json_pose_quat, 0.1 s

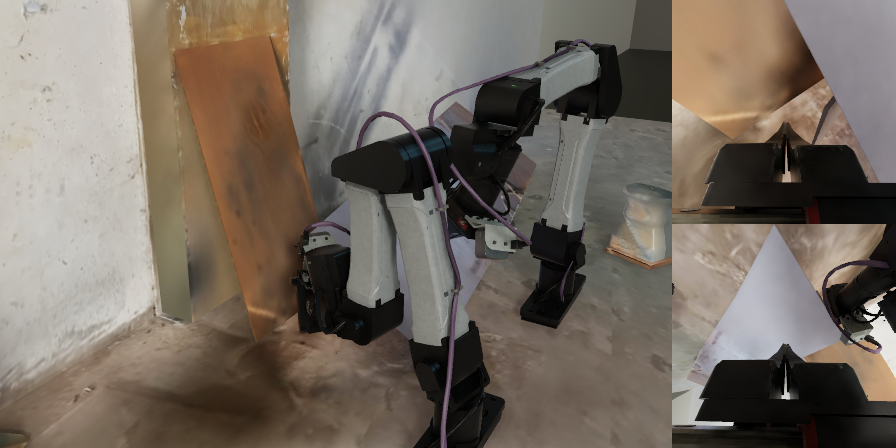R 138 0 187, 35 10 -93, 54 79 29, 0. L 339 87 36, 77 -58 -27, -61 -79 -1, 0. Camera -260 922 631, 50 -78 -39, -84 -54 -1
{"right": {"position": [0.138, 0.000, 0.187], "rotation": [0.153, 0.306, 0.934, 0.104], "gripper": 0.000}, "left": {"position": [0.339, 0.087, 0.036], "rotation": [0.189, 0.753, -0.261, 0.574], "gripper": 0.000}}

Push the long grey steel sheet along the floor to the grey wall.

{"left": {"position": [0.322, 0.111, 0.047], "rotation": [0.212, 0.746, -0.297, 0.557]}}
